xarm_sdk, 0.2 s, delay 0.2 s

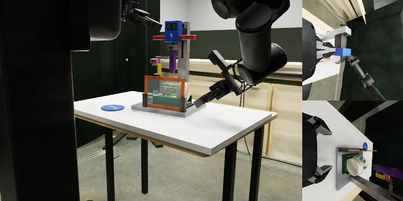R 278 -217 60, -14 78 -61, 98 18 0, 99. L 322 23 351, 20 -88 -42, -98 -22 0, 0. Camera -553 -718 276, 73 65 -21, 67 -75 0
right.set_servo_cartesian([277.7, -217.2, 60.5, -179.7, -52.4, 100.0])
right.set_gripper_position(786)
left.set_servo_cartesian([321.6, 23.4, 350.8, 180.0, -65.0, -77.5])
left.set_gripper_position(0)

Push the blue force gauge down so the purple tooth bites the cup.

right.set_gripper_position(782)
left.set_servo_cartesian([319.6, 18.2, 320.3, 179.2, -65.1, -77.2])
